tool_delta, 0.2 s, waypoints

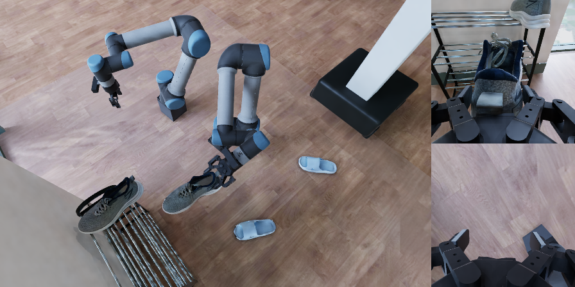R -542 1125 855, 4 100 0, -9 0 100, 85. L -22 1038 356, -76 47 -46, -52 -1 85, 68. Camera 1582, 0 89 46, 100 0 0

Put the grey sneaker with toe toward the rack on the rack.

R500500500 L604501542507505497460
